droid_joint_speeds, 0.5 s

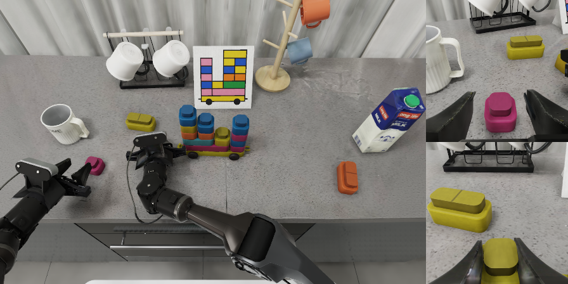R joints 60 141 -119 -77 52 97, 434 158 42, 93 11 -35, 11 -99 0, 31. L joints 37 75 -27 80 -53 -51, 323 344 85, 91 -24 -34, -25 -97 0, 45. Camera -3 5 697, 55 -1 -84, 0 -100 1

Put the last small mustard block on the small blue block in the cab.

[0.00, 0.00, 0.00, -0.01, 0.00, 0.01, 0.73, 0.00, 0.00, 0.00, 0.00, 0.00, 0.00, 0.55]
